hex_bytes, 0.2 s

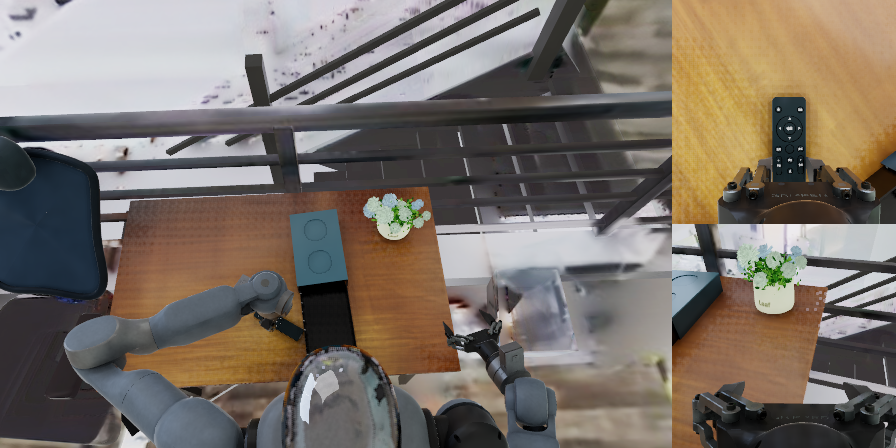R 320 1160 318, -25 58 77, 95 1 30, 103. L -180 1260 329, -4 100 2, 50 0 87, 37. Camera 1275, -1 89 46, 100 1 0

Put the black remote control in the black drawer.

8008008008008008000008057F979D8088027FACF1
